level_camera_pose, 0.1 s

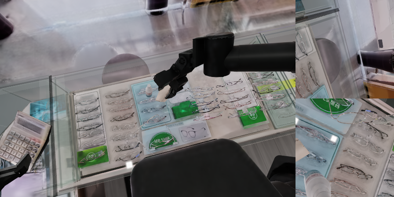R 76 661 241, -34 91 -25, -60 0 80, 40. L -402 505 2, 16 58 80, 99 -4 -17, 107. Camera 732, 0 95 30, 100 0 0
R519665310466591475440500580040 L400626251516558580599496483107

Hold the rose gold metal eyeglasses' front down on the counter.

R518665308466591475440500580040
